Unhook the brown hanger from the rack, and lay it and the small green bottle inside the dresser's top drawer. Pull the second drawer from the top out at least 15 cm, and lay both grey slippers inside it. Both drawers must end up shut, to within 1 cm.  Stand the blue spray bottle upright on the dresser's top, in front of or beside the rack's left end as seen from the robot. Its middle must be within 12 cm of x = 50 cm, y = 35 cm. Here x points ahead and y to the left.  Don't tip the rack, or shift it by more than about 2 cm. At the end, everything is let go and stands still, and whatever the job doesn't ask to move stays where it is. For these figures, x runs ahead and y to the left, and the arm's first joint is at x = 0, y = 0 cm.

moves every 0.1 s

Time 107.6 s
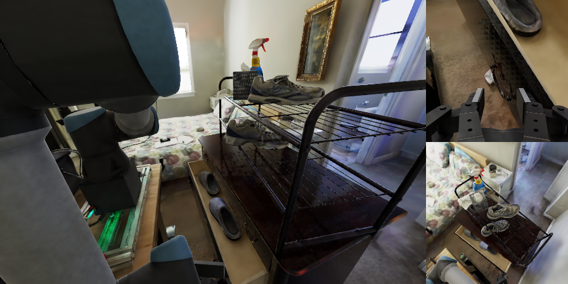C525 R493652313510576564599496489035

R518501506503507499500
R518501505503507499500
R517501505503508499500
R517500505504508499500
R517500506503508499500
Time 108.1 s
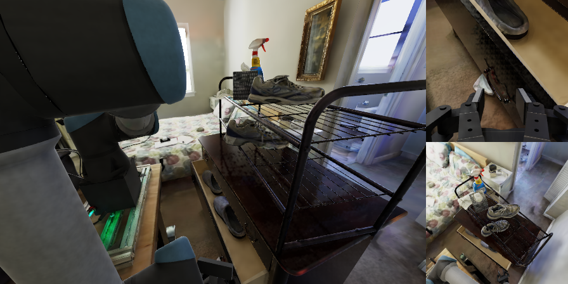C525 R500653315518573566597496478035

R518500506503508499500
R518500506503508499500
R518500505504508499500
R518500505503508499500
R518501505503508499500
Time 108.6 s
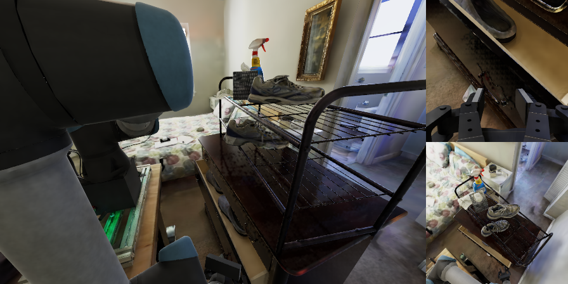C525 R508653318528569567593497464035

R517500506503508499500
R517500506504508499500
R517500506503508499500
R517500506503508499500
R517500506503508499500
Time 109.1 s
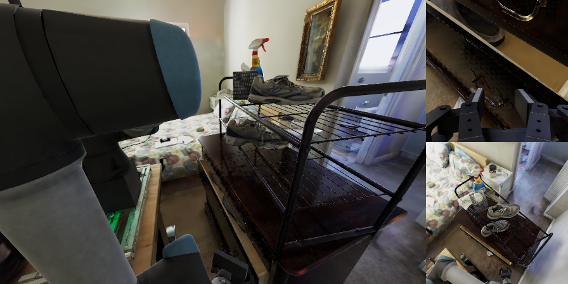C525 R515653321538565566588498452035

R517500506504508499500
R517500506504507499500
R517500506503507499500
R517500506503508499500
R517500506503508499500
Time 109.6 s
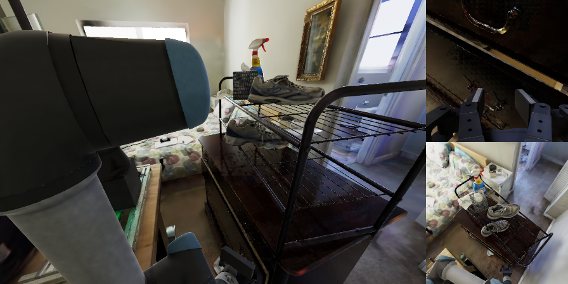C525 R523653323546561564581500442035

R513500505503506499500
R510500504502504499500
R507500503501503499500
R507500503501503499500
R507500503501503499500
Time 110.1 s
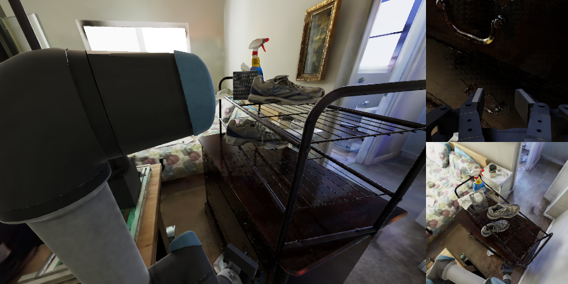C525 R527653324551559563577500437035

R507500503501503499500
R505500502
R503500501
R490486489500500500539
R478472478500500500539
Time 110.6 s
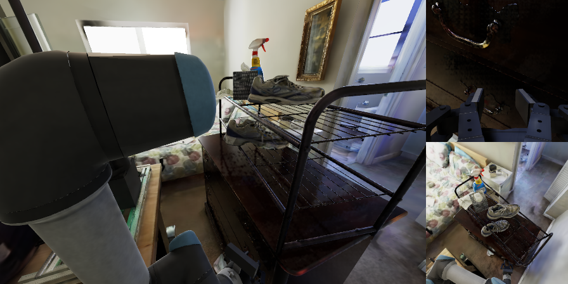C525 R527652324553558562576500435036

R474455487499500502538
R479449504499501503525
R483444520498501505512
R484444521498501505500
R485443523498501505500
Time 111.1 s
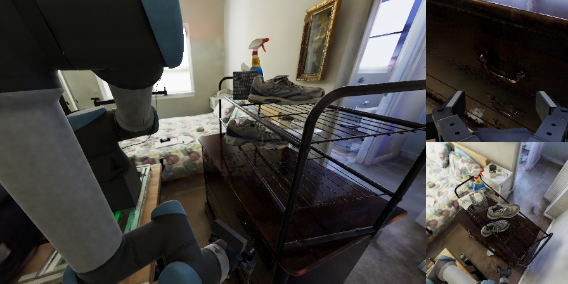C525 R517630326550562561575503434075

R485443523498501505500
R485443524498501505500
R484443525498500505500
R484444525498501505500
R484444525498501505500
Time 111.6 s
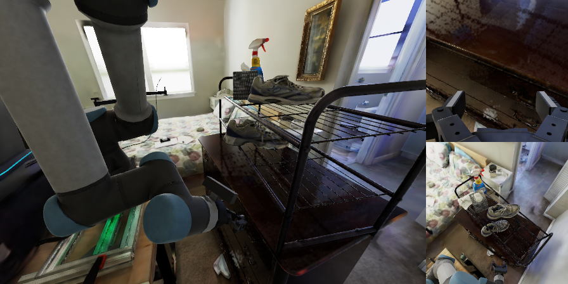C525 R509602338545568558574508433075

R484444525498501505500
R484443525498500505500
R484443525498501505500
R484444525498501505500
R483445525499501505500
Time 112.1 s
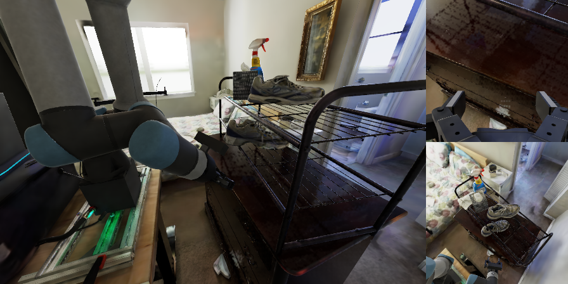C525 R502576349541573556572512432075

R483445525499500505500
R483445525498501505500
R484445526498501505500
R484444525498501505500
R484444525498500505500
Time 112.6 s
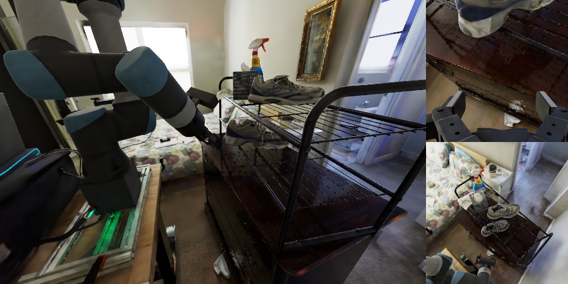C525 R495551360535577554570517430075

R484444525498501505500
R484444525498501505500
R484444524498501505500
R484444524497500505500
R484444524498501505500
